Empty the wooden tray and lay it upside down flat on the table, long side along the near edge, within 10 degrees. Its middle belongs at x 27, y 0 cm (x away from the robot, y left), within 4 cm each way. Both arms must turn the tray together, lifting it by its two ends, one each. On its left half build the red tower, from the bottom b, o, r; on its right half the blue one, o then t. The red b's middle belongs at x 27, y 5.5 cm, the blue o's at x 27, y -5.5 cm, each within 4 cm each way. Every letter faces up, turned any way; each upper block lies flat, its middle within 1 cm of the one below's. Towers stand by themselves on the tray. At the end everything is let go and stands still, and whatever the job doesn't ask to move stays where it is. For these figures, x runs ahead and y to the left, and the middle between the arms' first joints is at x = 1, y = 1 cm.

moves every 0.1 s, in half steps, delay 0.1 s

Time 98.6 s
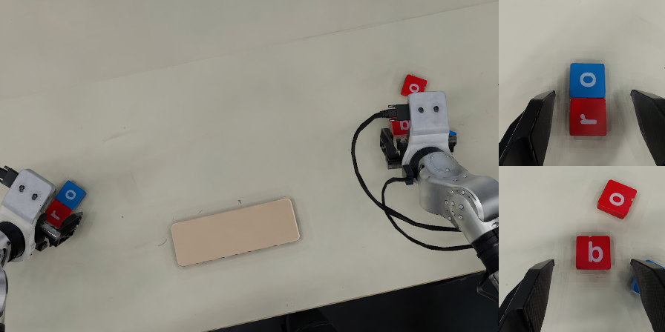C576 R554745324492577563599501511061e575695256 L431744295535576555585500447058e424699227

hold
hold
R500510512
R499522526
R499528526
R503530515
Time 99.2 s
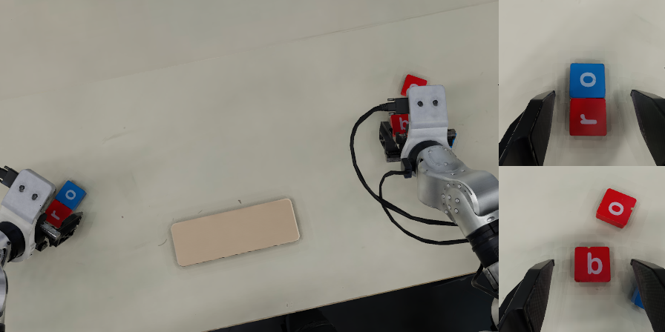C576 R553746327492576564599501511061e574696257 L431744295535576555585500447058e424699227

R505524505
R499520504
R497512504
R496508501
R496502501500500500460
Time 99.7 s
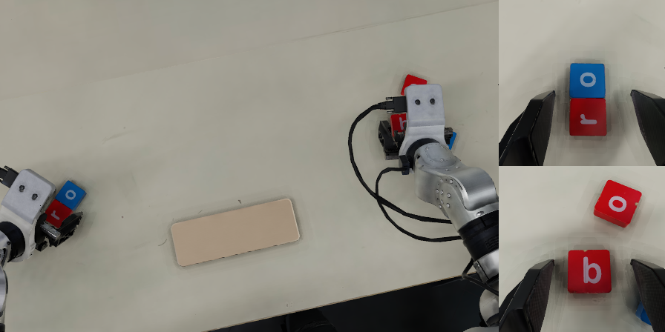C576 R554750329494577564599500510061e571698259 L431744295535576555585500447058e424699227

R496500501500500500460
R496502501500500502471
R494502501500498502488
R496502499500498500488
R496500499500498500488
